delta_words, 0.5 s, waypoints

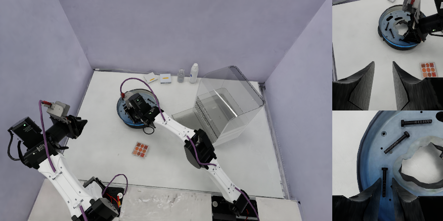R -182 868 487, -62 64 45, 65 9 76, 16. L -338 655 352, 37 30 88, 93 -2 -38, 28. Camera 943, 1 86 52, 100 -1 0

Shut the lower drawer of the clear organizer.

R right 10 up 80 away 7 tipaway 7 ccw 2 tipleft 6 close 1 L right 0 tipaway 0 open 1
